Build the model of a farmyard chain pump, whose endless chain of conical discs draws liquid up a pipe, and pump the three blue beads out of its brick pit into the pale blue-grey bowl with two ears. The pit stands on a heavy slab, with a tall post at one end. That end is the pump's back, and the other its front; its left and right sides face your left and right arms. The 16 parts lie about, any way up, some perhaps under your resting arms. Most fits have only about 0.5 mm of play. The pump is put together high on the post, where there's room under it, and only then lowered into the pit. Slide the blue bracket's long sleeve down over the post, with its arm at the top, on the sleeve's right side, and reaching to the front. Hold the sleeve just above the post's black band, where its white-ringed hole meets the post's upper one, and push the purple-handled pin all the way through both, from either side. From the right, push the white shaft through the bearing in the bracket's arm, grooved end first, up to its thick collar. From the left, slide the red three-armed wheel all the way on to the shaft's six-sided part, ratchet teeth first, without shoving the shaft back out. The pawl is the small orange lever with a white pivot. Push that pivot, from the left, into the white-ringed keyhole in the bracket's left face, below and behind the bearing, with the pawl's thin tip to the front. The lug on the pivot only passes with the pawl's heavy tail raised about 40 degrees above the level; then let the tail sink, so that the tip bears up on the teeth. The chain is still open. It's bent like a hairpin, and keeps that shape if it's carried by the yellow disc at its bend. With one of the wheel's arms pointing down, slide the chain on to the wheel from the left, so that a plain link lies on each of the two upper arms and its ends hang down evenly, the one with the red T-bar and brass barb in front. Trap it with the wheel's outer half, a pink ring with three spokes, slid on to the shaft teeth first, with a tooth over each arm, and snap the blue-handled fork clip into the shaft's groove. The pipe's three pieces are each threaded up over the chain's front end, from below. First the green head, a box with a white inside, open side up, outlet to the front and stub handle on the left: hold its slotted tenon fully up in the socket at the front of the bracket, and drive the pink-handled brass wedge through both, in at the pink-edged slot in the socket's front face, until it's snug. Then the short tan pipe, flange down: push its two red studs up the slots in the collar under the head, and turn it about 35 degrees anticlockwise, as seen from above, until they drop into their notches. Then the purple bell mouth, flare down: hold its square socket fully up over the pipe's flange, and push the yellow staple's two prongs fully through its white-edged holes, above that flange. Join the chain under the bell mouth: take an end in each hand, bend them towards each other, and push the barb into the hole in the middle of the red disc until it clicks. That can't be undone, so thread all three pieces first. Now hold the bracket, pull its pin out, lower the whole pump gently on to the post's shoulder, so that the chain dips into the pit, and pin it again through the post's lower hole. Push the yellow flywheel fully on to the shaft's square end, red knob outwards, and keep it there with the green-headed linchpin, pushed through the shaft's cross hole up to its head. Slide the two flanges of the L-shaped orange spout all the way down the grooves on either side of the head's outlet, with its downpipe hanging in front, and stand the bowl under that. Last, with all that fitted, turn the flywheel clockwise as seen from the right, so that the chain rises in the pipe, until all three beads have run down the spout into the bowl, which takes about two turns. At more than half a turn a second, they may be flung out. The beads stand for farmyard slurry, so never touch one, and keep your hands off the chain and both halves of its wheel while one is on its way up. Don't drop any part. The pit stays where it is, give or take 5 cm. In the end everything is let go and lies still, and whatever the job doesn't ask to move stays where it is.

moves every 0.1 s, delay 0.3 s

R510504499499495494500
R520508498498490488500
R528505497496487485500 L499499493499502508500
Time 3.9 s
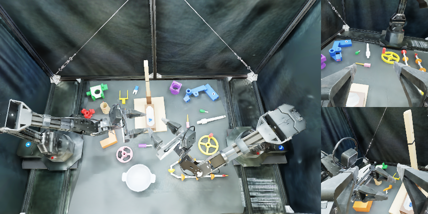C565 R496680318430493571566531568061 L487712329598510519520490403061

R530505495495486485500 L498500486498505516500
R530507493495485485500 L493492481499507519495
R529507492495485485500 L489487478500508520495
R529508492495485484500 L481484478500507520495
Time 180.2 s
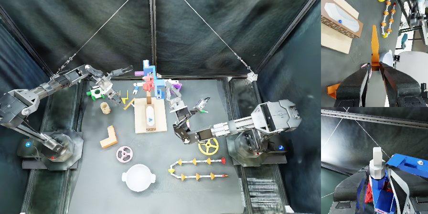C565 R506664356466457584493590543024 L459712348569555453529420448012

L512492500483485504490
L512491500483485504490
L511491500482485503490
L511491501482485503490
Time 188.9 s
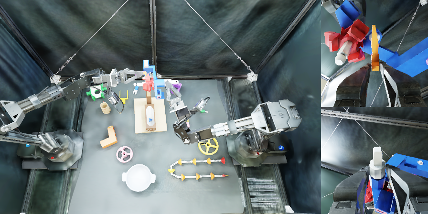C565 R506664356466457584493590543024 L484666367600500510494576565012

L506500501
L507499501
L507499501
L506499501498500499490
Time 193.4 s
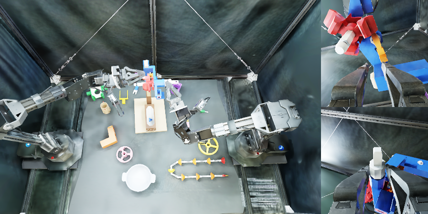C565 R506664356466457584493590543024 L484671369600500510498598522020

L488502500
L491502500
L494502501
L495502501
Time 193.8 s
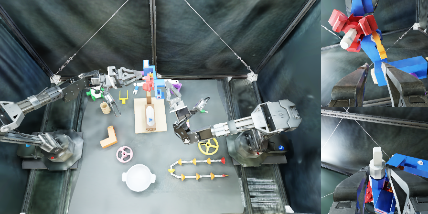C565 R506664356466457584493590543024 L481671368600500510498598522020

L496503500
L496503501
L496503501
L497502501
hold
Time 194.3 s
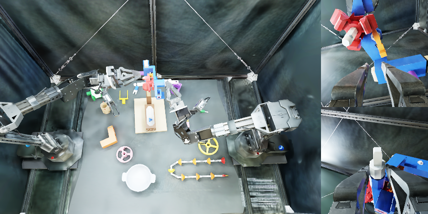C565 R506664356466457584493590543024 L480671368600500510498598522020

hold
hold
hold
hold
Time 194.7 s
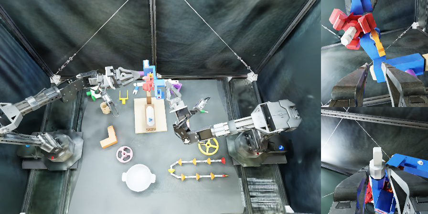C565 R506664356466457584493590543024 L479671368599501510497597522020

R500500500500500500514
R499501499500500500510
R500500500500500500505
R502498500
R504501492
R507503486
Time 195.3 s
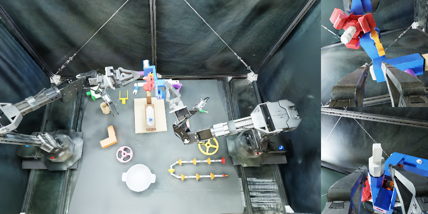C565 R505665355465458584494590542034 L479671368599501510497597522020

R506504487
R505505486
R506507488
R506506487
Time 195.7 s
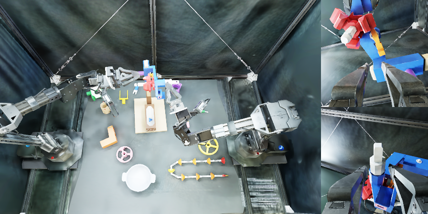C565 R506665354466458584493590543033 L479671368599501510497597522020

R505505489
R505505490
R505506491
R504506490
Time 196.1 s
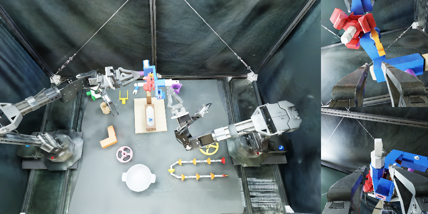C565 R508666350466458584493590543033 L479671368599501510497597522020

R504506490
R503505493
R502505496
R501504497
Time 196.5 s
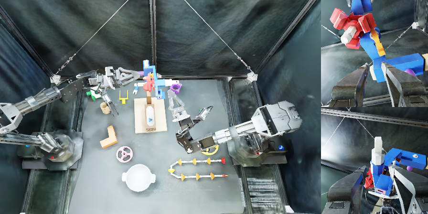C565 R509667347466457584493590543033 L479671368599501510497597522020

R501504498
R501502498
hold
hold
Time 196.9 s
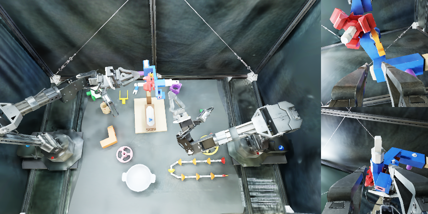C565 R509668346466458584493590543033 L479671368599501510497597522020

hold
hold
hold
hold
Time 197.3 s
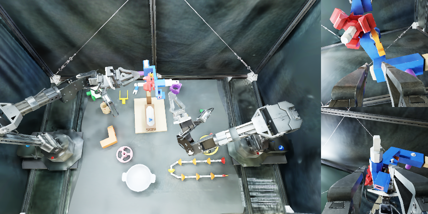C565 R509669346466458584493590543033 L479671368599501510497597522020

R502510491493501499500
R505520483485502498500
R505526475480503498500 L489496494507501504504
R505526474478504498500 L478496489514503508500
R505528474478504497500 L470494485518504510507
R505529474478504497500 L468497484518504511505
R504530474478504496504 L468498484518504511507
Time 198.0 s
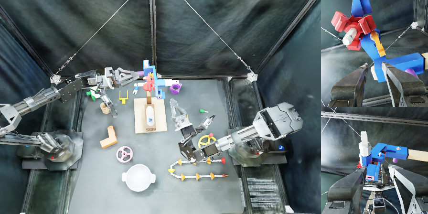C565 R512676340467474591496596527033 L477670367600503509495596527022

R504529473478504497500 L468499484518504512505
R505529473477504497500 L469499485518504512507
R504529473477503497500 L469499486518504512505
R504529473477503497500 L469497486518504512507
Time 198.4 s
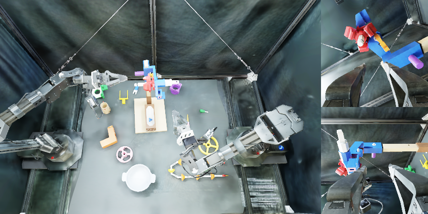C565 R514685332470497595500600504034 L468666361599512506487588547029

R504529473477503497500 L469496487518503512505
R504529472478503497500 L469495488518503511507
R503529471478504498500 L470495488518503511505
R503528471477504498505 L481498495512502508500
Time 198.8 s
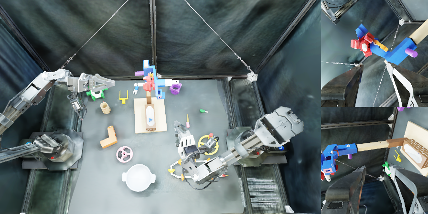C565 R517697322475527593506596473036 L455664354596527505478570568038

R503529471477503498505 L492499500505501504500
R504529471477503498500 L500501504
R503528470477503498500 L501501505
R503527470477504498500 L501502505
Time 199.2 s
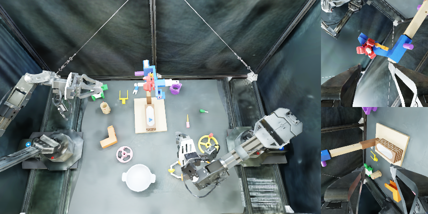C565 R520708313481551584508586449039 L447661348593536506474554580044

R503527471477504498500 L501502505
R503528471477504498500 L501502505
R503528473477505497500 L501500504
R504528474477505497506 L501500502
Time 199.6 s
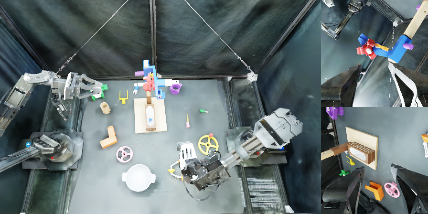C565 R522719302486573567509569428041 L447661348593537506474553580044

R505529474477505497506
R506530474477505497500
R506529474477504497500
R505527476478504497500
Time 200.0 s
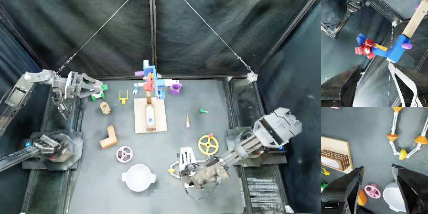C565 R524728292492589546508546412044 L447662349593537507473553580044

R504523478481504497500
R503519483485504498500
R502518489490503498500
R501517494494502499500
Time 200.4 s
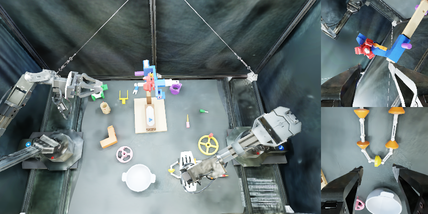C565 R527738282497598522506522403046 L447662349593537507473553580044

R500516497496502499500
R500513499497502499500
R499511500497502499500
R500511500498502499500
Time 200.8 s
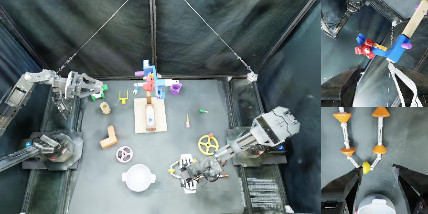C565 R528744278499599511505511401046 L447662349593537507473553580044

R500511500
R500511500498502499500
R500508500498502499500
R500506501
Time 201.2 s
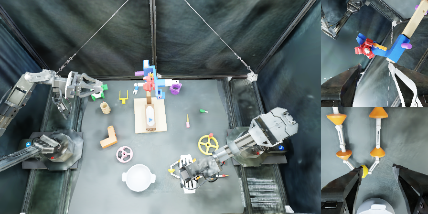C565 R528747278499600509504509401046 L447662349593537507473553580044

R499503501
R499502502
R499502502
R500502501
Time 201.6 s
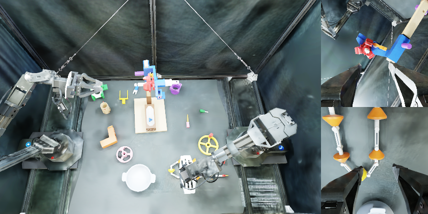C565 R528749277499600508504508400046 L447662349593537507473553580044

hold
hold
hold
hold
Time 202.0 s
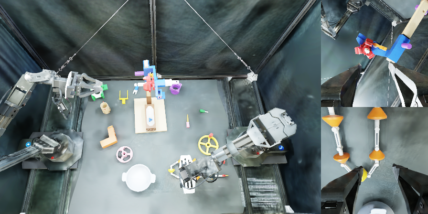C565 R528750277500600508503508400046 L447662349593537507473553580044

hold
R500509500499500501500
R500516500
R500518500
R500513500
R500511500
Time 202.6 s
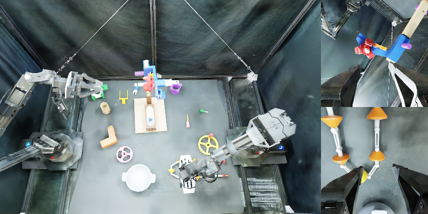C565 R528751277500600507503507400046 L447662349593537507473553580044

R501510500
R501510500
R501509500499499500500
R501508500
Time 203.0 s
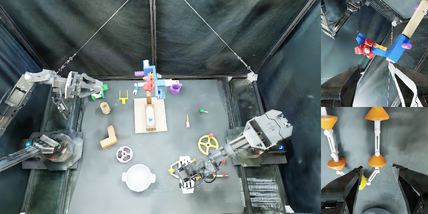C565 R528756277499600507502507400046 L447662349593537507473553580044

R501508500
R501508500
R501505501
R501502501
